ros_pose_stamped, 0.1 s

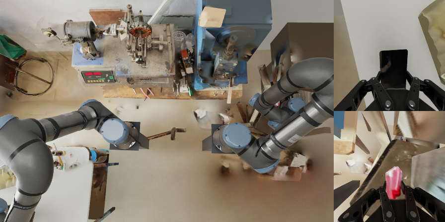R 211 -647 62, 15 -16 -98, 8 -98 18, 46. L -428 766 290, 0 0 -100, 99 -12 0, 77. Camera -113 -9 1434, 21 5 -98, 4 -100 -4
right_pose: {position: {x: 0.2111, y: -0.6473, z: 0.0616}, orientation: {x: 0.993, y: 0.045, z: 0.070, w: 0.086}}
right_gripper: {position: 0.0460}
left_pose: {position: {x: -0.4284, y: 0.7664, z: 0.2896}, orientation: {x: 0.750, y: 0.662, z: 0.001, w: 0.000}}
left_gripper: {position: 0.0769}

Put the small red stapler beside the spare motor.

right_pose: {position: {x: 0.2093, y: -0.6517, z: 0.0568}, orientation: {x: 0.993, y: 0.045, z: 0.069, w: 0.085}}
right_gripper: {position: 0.0059}
left_pose: {position: {x: -0.4284, y: 0.7664, z: 0.2898}, orientation: {x: 0.750, y: 0.662, z: 0.001, w: 0.000}}
left_gripper: {position: 0.0372}
